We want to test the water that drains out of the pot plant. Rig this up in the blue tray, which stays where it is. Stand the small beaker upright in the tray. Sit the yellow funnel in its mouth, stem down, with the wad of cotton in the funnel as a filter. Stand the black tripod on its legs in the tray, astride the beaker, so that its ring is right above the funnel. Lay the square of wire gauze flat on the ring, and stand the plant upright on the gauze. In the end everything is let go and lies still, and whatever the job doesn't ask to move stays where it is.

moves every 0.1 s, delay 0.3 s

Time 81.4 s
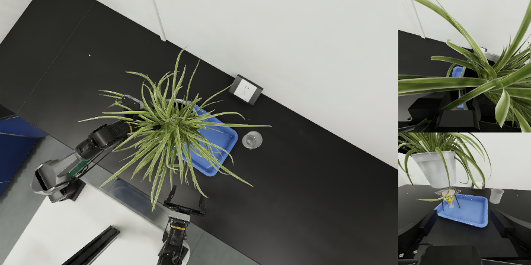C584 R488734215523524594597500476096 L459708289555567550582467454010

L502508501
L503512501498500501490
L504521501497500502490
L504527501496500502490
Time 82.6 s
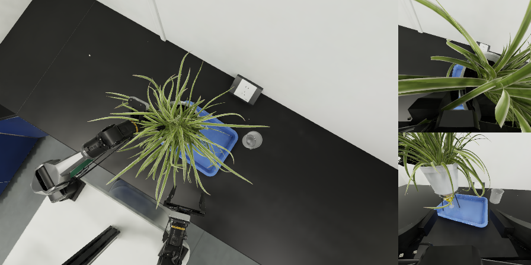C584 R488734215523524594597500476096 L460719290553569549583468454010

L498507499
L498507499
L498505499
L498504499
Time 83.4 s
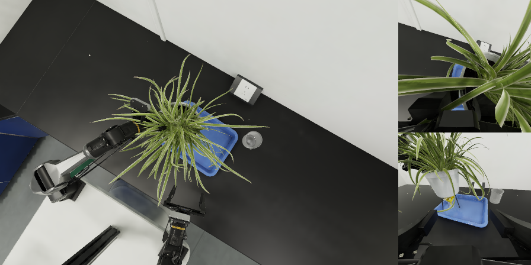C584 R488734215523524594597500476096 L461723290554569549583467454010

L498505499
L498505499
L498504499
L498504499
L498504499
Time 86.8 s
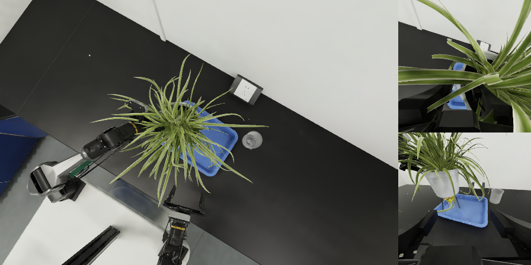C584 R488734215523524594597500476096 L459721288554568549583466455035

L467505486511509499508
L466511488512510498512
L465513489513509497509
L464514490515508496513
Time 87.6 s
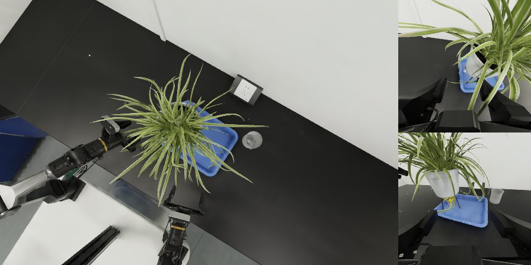C584 R488734215523524594597500476096 L435721275564558550573475437061

L459521488519504494511
L459521488520502494515
L459520488520501495510
L468516492517500497509
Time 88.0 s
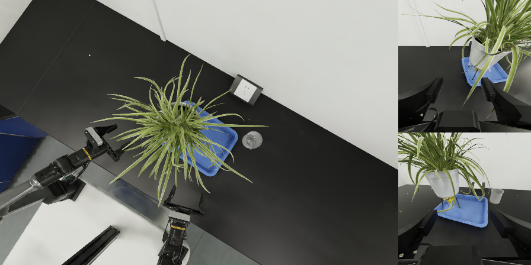C584 R488734215523524594597500476096 L420727268571544555566485426080

L477512497512498497505
L489508501506498498500
L496506505502498499500
L500505507
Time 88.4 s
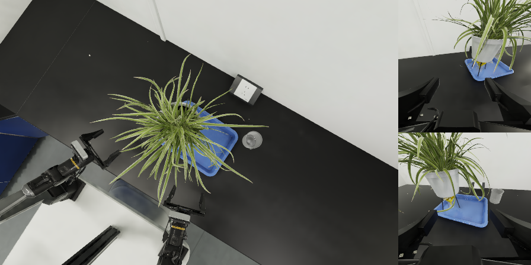C584 R488734215523524594597500476096 L407732262575529560563498422095

L501506507
L502506506
L502506506
L501507506
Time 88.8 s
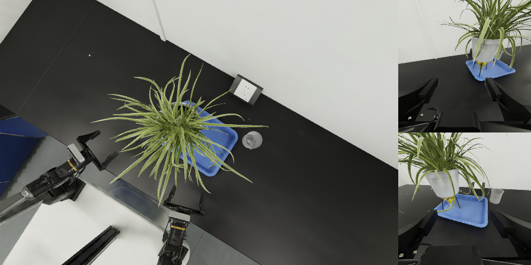C584 R488734215523524594597500476096 L405732262575525561563501422096

L501506504
L501504503
L501502501
hold
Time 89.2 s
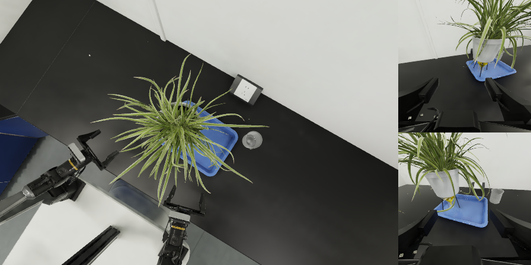C584 R488734215523524594597500476096 L405732263575525562564501423096

hold
hold
hold
hold
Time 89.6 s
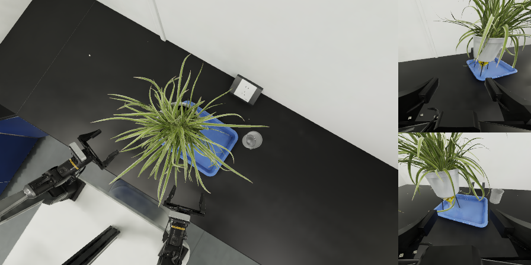C584 R488734215523524594597500476096 L405733263574526562564500423096

hold
hold
hold
hold
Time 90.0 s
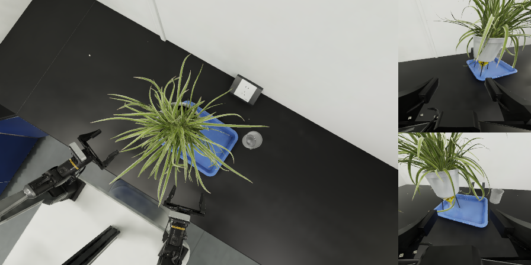C584 R488734215523524594597500476096 L405733263574526562564500423096

hold
hold
hold
hold
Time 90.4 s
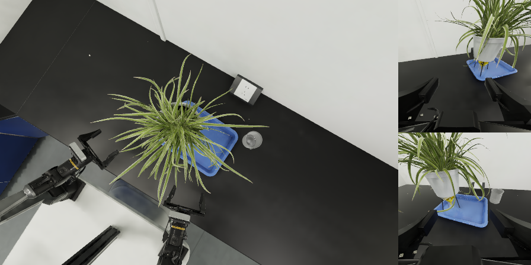C584 R488734215523524594597500476096 L405733263574526562564500423096

done
